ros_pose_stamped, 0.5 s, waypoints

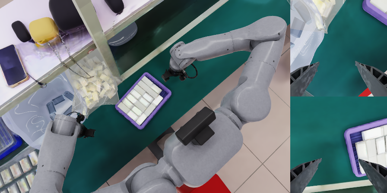R 292 -215 117, 1 8 -100, 10 99 8, 82. L 348 333 132, 0 0 -100, -77 -63 0, 82. Camera 120 124 1089, 18 -15 -97, -64 -77 0
right_pose: {position: {x: 0.2923, y: -0.2153, z: 0.1169}, orientation: {x: 0.050, y: 0.998, z: 0.038, w: 0.002}}
right_gripper: {position: 0.0820}
left_pose: {position: {x: 0.3475, y: 0.3327, z: 0.1319}, orientation: {x: -0.904, y: 0.429, z: 0.001, w: 0.000}}
left_gripper: {position: 0.0816}

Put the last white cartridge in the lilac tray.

right_pose: {position: {x: 0.2869, y: -0.3232, z: 0.1332}, orientation: {x: 0.164, y: 0.986, z: -0.001, w: 0.001}}
right_gripper: {position: 0.0825}
left_pose: {position: {x: 0.3474, y: 0.3324, z: 0.1320}, orientation: {x: -0.904, y: 0.428, z: 0.000, w: 0.000}}
left_gripper: {position: 0.0823}
